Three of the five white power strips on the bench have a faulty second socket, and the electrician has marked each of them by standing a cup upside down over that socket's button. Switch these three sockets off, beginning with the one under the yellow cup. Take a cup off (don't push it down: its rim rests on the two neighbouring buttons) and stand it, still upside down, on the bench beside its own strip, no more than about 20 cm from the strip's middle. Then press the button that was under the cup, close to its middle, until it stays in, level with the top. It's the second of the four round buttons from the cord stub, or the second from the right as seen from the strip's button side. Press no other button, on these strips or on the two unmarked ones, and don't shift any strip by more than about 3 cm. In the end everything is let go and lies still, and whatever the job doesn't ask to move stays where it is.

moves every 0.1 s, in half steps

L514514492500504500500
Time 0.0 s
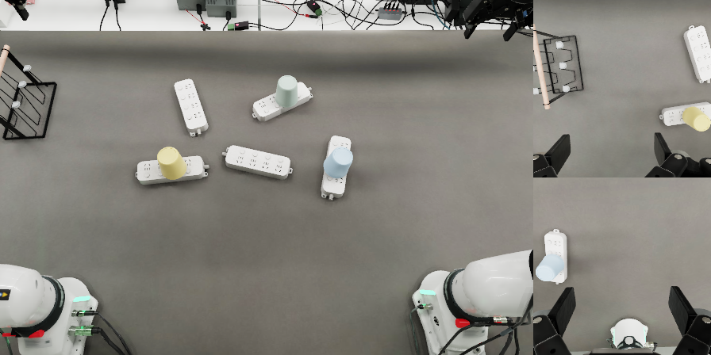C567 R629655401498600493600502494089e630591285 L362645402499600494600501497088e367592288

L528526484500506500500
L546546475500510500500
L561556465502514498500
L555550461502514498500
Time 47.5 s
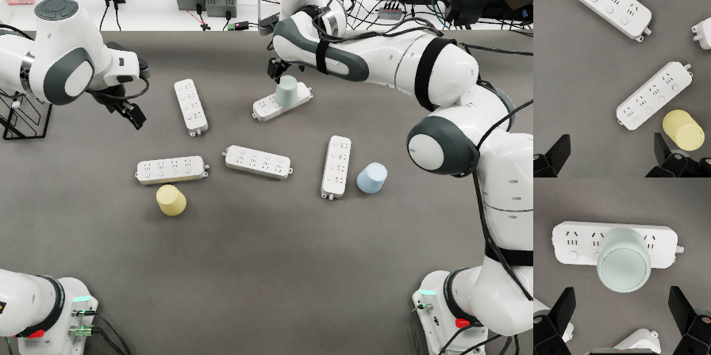C567 R522724429499600500585501553088e592638331 L411701374499600500583501444088e372588270

R496530518
R496530518
R496528516
R496520514
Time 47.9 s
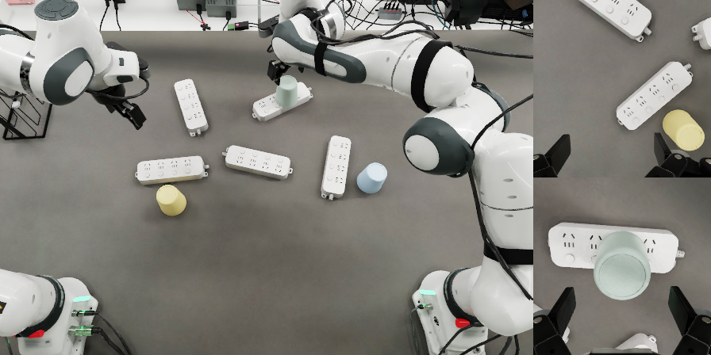C567 R522726430500600500584501555088e591640332 L411701374499600500583501444088e372588270

R496508510
R498496506
R500490500
R500490498
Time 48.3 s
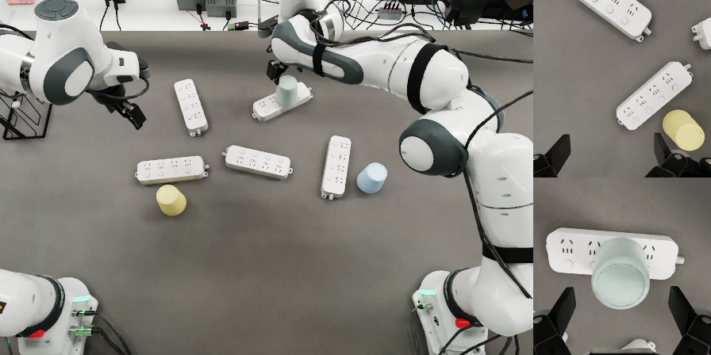C567 R521728431499600500583501555088e590643333 L411701374499600500583501444088e372588270

R502494496
R502498494
R504500494
R504500494
R504500494
R504500494
R504500494
R504498496
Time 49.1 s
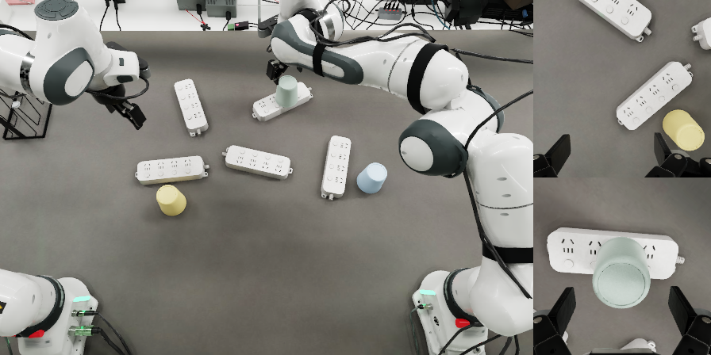C567 R521728431499600500583501556088e590643333 L411701374499600500583501444088e372588270

R504496496
R502496498
R502496498
hold
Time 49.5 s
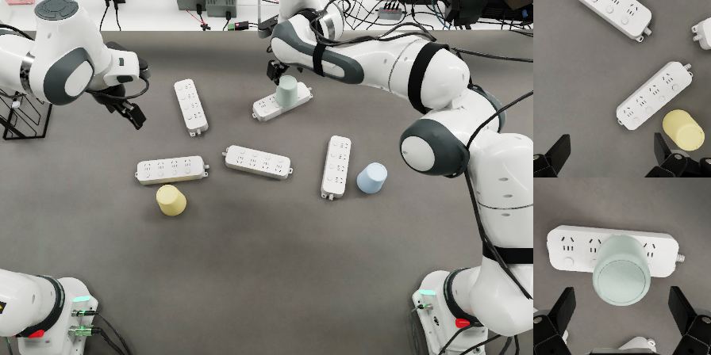C567 R522727431500600500583500556088e591643333 L411701374499600500583501444088e372588270

hold
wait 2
R498502504
R498502504
R496500504
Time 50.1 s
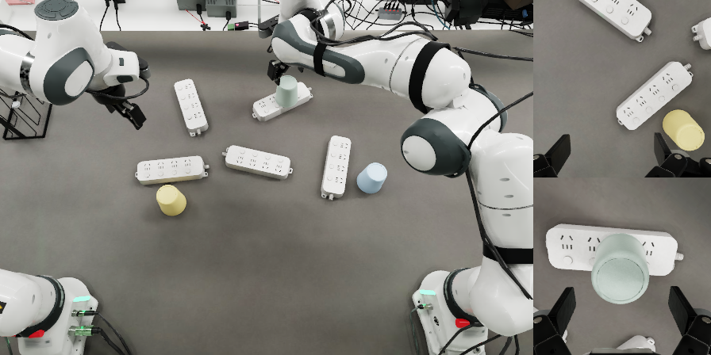C567 R522727430500600500583500556088e591642332 L411701374499600500583501444088e372588270

R496500502
R496502502
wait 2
R498516500
R498532500
R498544498
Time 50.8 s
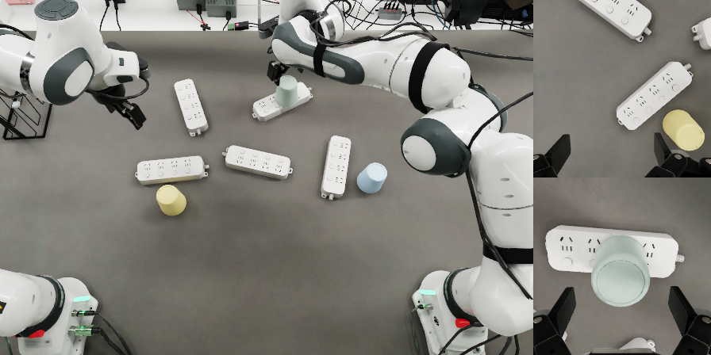C567 R522728431499600500583500556088e591642332 L411701374499600500583501444088e372588270

R500550498
R500548500
R500542502
R498534504
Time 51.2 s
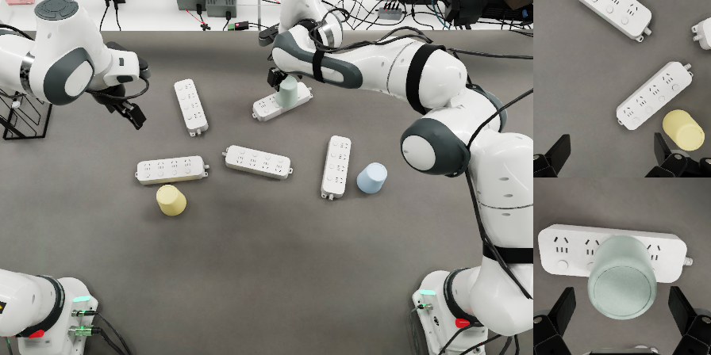C567 R522735429499600500583501556088e591643333 L411701374499600500583501444088e372588270

R498526506
R498524506
R500524508
R500526508
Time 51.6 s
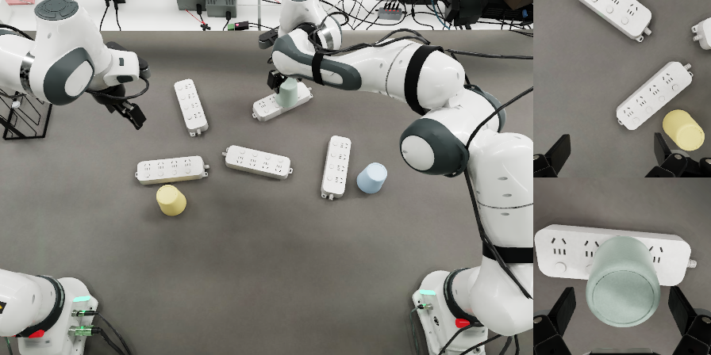C567 R522737429499600500583501556088e591643333 L411701374499600500583501444088e372588270

R500526508
R500520508
R498516508
R498512508
